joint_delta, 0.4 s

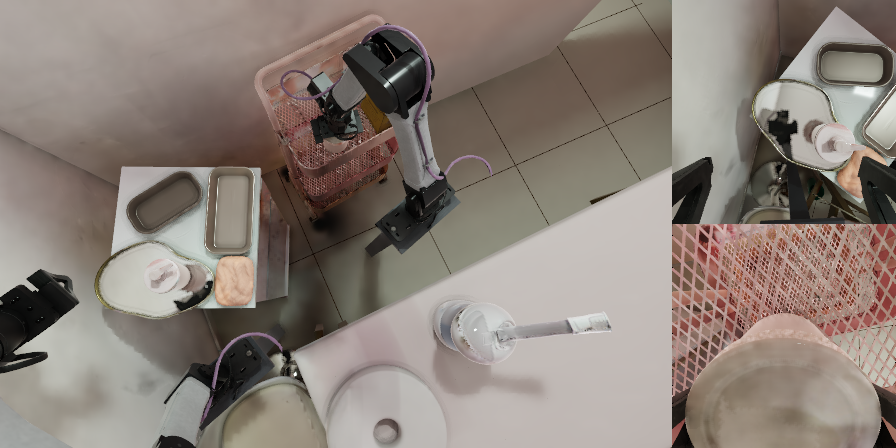R joints -1 126 52 -8 5 24, 333 -325 15, 14 -8 -99, -42 -91 1, 89. L joints 12 74 90 -80 7 12, 272 349 422, 45 -3 -89, -3 -100 1, 90. Camera 2 -3 969, 12 -14 -98, -65 -76 3

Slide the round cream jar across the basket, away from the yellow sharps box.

R501499498503502500494
